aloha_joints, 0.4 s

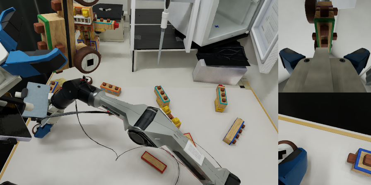R joints 56 148 -139 26 49 88, 265 332 33, -7 67 -74, 99 14 4, 48. L joints -18 27 -50 -74 32 18, 154 123 532, 63 -70 33, 76 65 -5, 29. Camera -136 -16 705, 66 -5 -75, -3 -100 5
[-0.318, 0.474, -0.875, -1.292, 0.555, 0.318, 0.20, 0.978, 2.592, -2.427, 0.462, 0.858, 1.536, 0.33]

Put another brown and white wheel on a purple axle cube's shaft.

[-0.318, 0.474, -0.875, -1.292, 0.555, 0.318, 0.00, 0.865, 2.449, -2.289, 0.514, 0.895, 1.541, 0.03]
